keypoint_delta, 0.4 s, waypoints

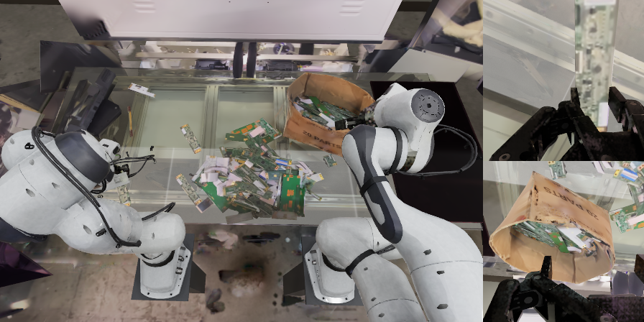R 352 755 516, -5 88 47, -99 2 -14, 88. L -481 1066 450, 1 100 1, -91 1 -41, 37. Camera 1129, 0 89 46, 100 0 0

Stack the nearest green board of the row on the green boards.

R395554497458503517480505448 L602484609534498514466500486
